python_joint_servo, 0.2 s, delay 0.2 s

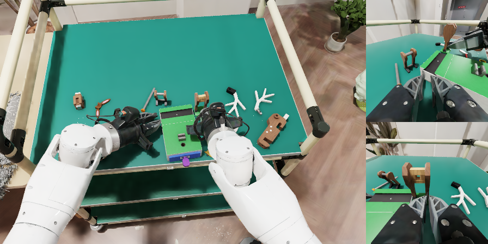R joints -66 -76 58 -78 35 29 -25, 629 -103 53, 86 9 -50, 10 -99 0, 7. L joints 51 -73 -55 -49 -17 9 -39, 615 43 31, 53 -71 -47, -80 -60 0, 15. Camera 179 6 746, 51 -5 -86, -9 -100 1
right.servo_j([-1.156, -1.323, 1.010, -1.366, 0.615, 0.505, -0.431])
right.gripper.move(0.007)
left.servo_j([0.898, -1.266, -0.961, -0.855, -0.297, 0.151, -0.686])
left.gripper.move(0.015)

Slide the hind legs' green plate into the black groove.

right.servo_j([-1.157, -1.338, 1.008, -1.369, 0.613, 0.509, -0.450])
right.gripper.move(0.000)
